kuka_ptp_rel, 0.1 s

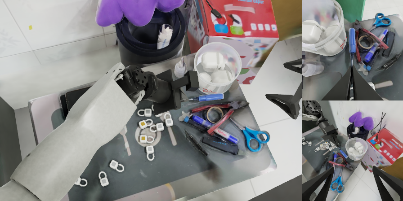R joints 41 -28 -25 134 -17 -36 37, 363 -319 199, 71 44 -55, 53 -85 0, 89. L joints 46 26 -78 -86 13 20 52, 464 -138 50, -21 -64 -74, -94 34 -2, 3. Camera 175 94 984, 32 -15 -93, -43 -90 0

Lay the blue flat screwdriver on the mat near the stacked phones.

R: GRIP(88.9)
L: PTP_REL {A1 0.20, A2 -0.06, A3 0.07, A4 0.20, A5 0.18, A6 -0.05, A7 0.29}
L: GRIP(0.0)
